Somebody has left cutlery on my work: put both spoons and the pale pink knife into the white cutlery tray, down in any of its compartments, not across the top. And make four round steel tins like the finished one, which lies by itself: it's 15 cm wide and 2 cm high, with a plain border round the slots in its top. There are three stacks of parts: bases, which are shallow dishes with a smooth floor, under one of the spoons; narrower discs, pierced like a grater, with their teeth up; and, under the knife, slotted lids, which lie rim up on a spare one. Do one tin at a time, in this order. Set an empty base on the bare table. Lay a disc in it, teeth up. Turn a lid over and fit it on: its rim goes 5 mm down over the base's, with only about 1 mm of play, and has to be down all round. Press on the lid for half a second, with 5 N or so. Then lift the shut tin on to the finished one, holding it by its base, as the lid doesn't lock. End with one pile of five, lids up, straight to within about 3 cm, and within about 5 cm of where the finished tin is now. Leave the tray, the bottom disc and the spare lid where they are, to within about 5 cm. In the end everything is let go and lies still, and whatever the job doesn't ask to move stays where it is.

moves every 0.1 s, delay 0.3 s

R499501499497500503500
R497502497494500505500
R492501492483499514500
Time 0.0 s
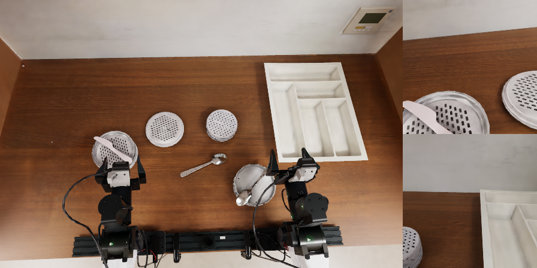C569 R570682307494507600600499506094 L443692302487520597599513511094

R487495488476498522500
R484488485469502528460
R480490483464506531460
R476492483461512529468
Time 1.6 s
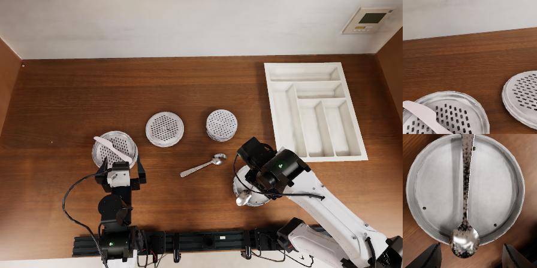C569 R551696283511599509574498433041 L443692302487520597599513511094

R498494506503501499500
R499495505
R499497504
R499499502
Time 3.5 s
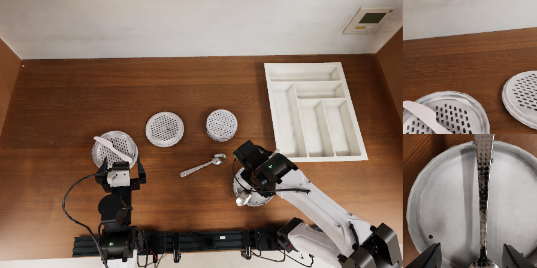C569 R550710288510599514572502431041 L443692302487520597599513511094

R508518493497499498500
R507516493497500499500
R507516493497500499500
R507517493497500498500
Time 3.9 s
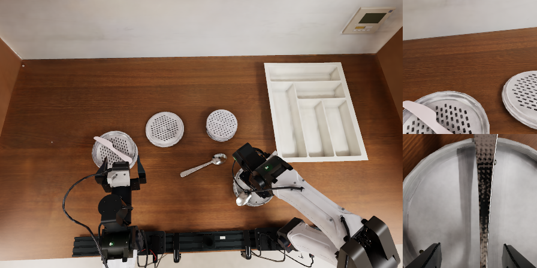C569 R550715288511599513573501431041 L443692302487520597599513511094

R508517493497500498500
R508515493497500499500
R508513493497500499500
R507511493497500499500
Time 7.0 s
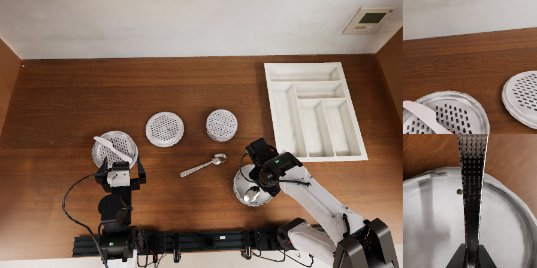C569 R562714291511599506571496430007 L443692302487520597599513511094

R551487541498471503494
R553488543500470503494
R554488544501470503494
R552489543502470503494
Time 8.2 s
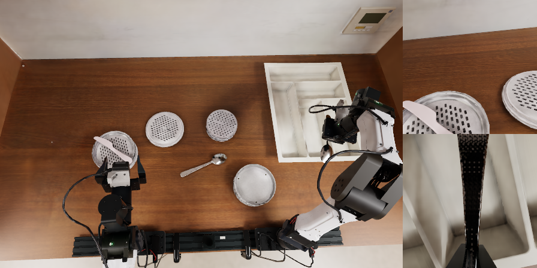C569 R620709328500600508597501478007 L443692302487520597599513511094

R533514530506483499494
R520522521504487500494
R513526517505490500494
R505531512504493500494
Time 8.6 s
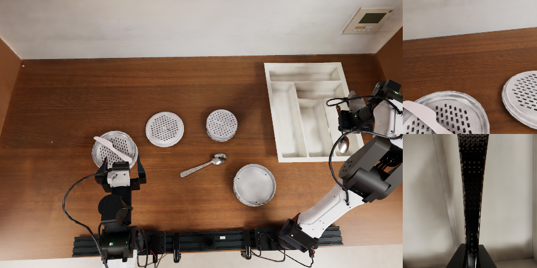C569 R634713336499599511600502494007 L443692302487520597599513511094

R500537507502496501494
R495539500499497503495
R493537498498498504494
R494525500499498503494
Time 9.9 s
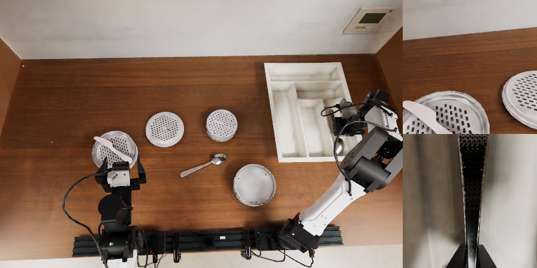C569 R638731340500599514600500501007 L443692302487520597599513511094

R498501501
R498501501
R498501501
R498501501
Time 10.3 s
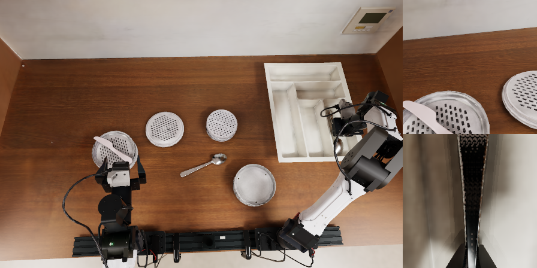C569 R638732340498599514600501502007 L443692302487520597599513511094

R498501501
R498501501
hold
R499501500501500500514
R499501500501500500514
R499500499500500501511
R499500497
R499500498
R500500498
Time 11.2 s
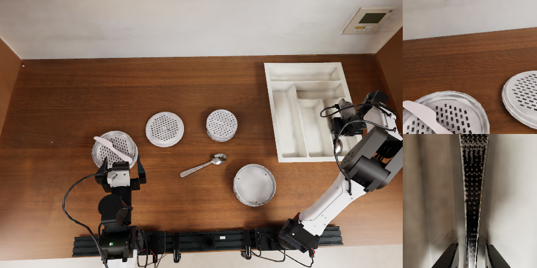C569 R638732341498599516600501502019 L443692302487520597599513511094

R500494498
R500488498
R500472499
R501456501501499498500
R491445502503493496500
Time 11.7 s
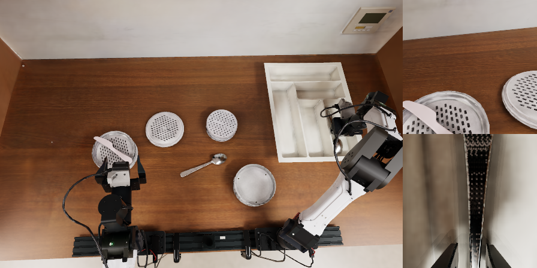C569 R637732340497599515600503502019 L443692302487520597599513511094

R484436507507487494500
R469438505509480493500
R453449500509475494500
R438464492506470497521
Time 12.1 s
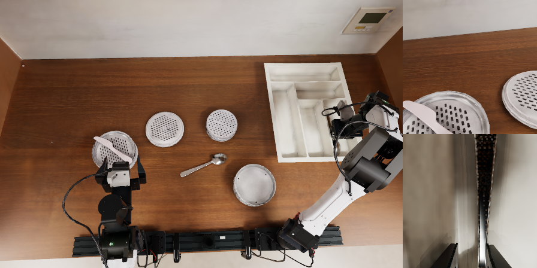C569 R633725336492599508600508506020 L443692302487520597599513511094

R434473488504468498521
R434475487505467497510
R434476487506467497500
R433477488506466498500
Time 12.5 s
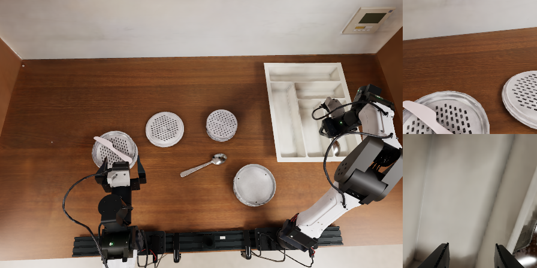C569 R614715332490599509594506534040 L443692302487520597599513511094

R433478489506466498500
R432481487506466498500
R431482485506466499500
R431483484506467499500
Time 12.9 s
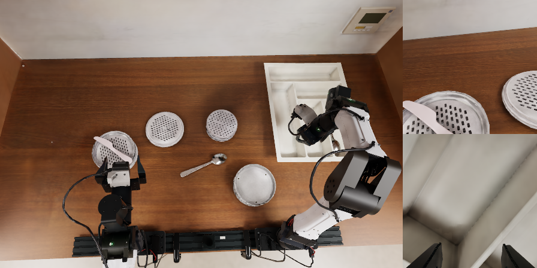C569 R590712326487599505576507565040 L443692302487520597599513511094

R430484485506467500500
R430486484505468500500
R431487483505469501500
R433487483504469501500
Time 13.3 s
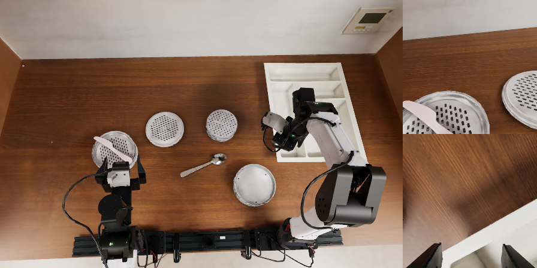C569 R566710320486599501545505589040 L443692302487520597599513511094

R434487483504470501500
R437486487505472502500
R440486493506474503500
R444489495505476503500
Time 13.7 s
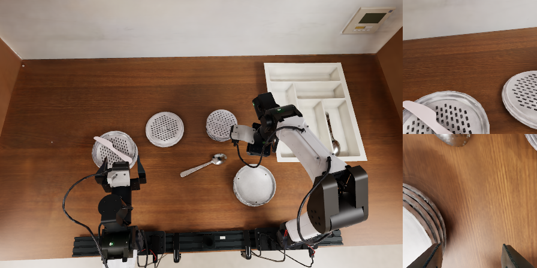C569 R543710312486599495511507599040 L443692302487520597599513511094

R445490495504477502500
R450490496504479502500
R453489497504481503500
R465489500504486503500
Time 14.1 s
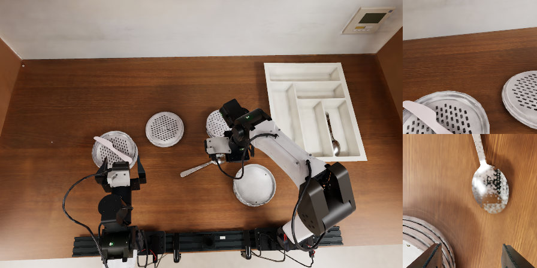C569 R524709307487599492482506598040 L443692302487520597599513511094

R473489502504490503500
R483489505504494503500
R488489506504496503500
R491489507504498503500
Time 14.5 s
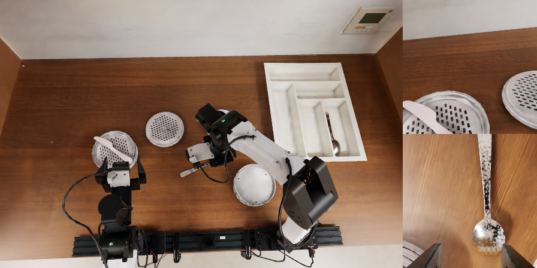C569 R513709305488599489465506594040 L443692302487520597599513511094

R492489506504499503500
R492490506503499503500
R492490506503499503500
R493491505503499502500
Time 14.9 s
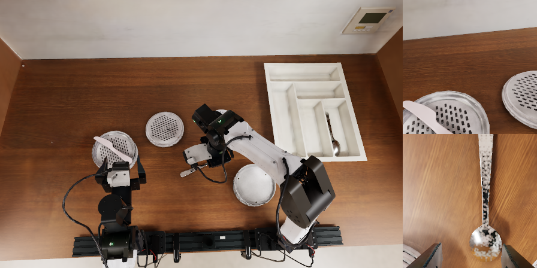C569 R512709305488599489463505593040 L443692302487520597599513511094

R496494503
R498497501
R500498501
hold
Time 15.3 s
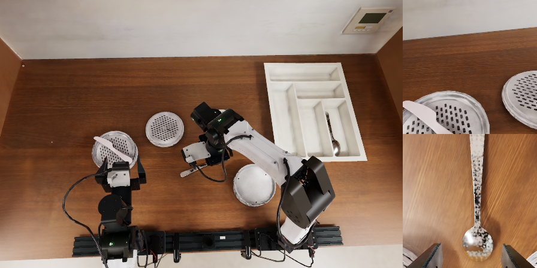C569 R510707306486599492462502593040 L443692302487520597599513511094

hold
R499504501
R498509501
R497522500
R495535500
R500548495497500497500
R505550492496500496500
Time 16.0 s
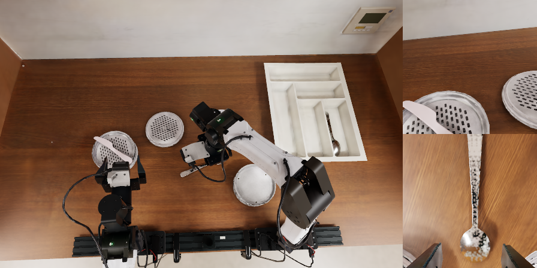C569 R508707307483598494462499592040 L443692302487520597599513511094

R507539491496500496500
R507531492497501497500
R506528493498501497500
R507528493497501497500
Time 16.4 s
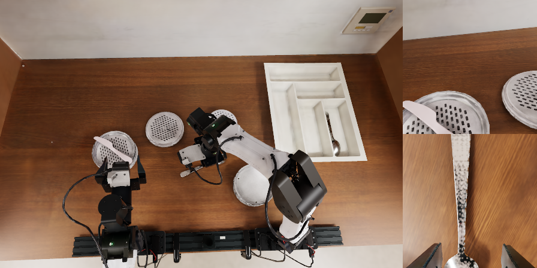C569 R507719308484598493461500592040 L443692302487520597599513511094

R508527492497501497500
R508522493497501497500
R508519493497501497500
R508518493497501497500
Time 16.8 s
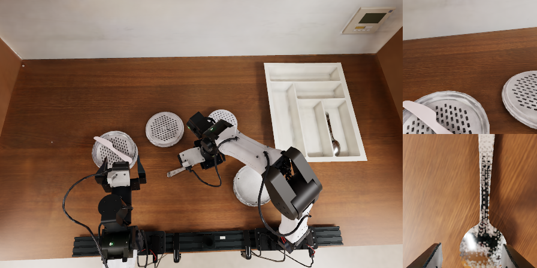C569 R506725308483598494461499592040 L443692302487520597599513511094

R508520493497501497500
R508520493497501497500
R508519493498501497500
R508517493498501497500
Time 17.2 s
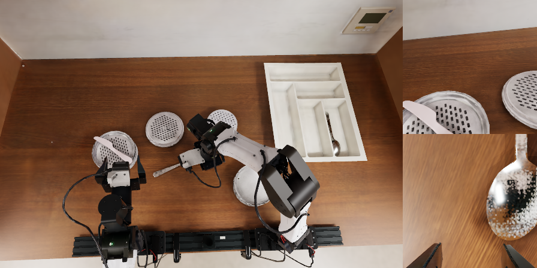C569 R506727307484598493461500592040 L443692302487520597599513511094

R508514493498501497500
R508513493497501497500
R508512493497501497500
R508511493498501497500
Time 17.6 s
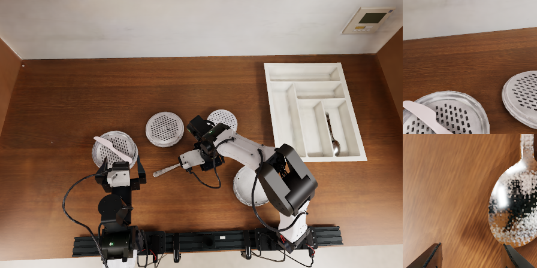C569 R506730307484598493461500592040 L443692302487520597599513511094

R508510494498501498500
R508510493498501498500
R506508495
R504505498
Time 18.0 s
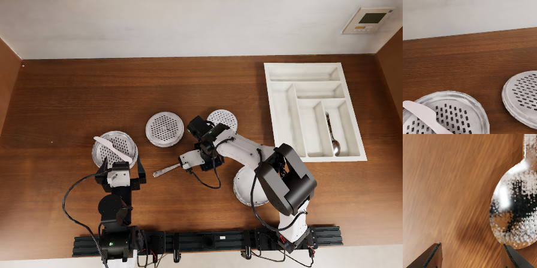C569 R507730307484598493461500592040 L443692302487520597599513511094

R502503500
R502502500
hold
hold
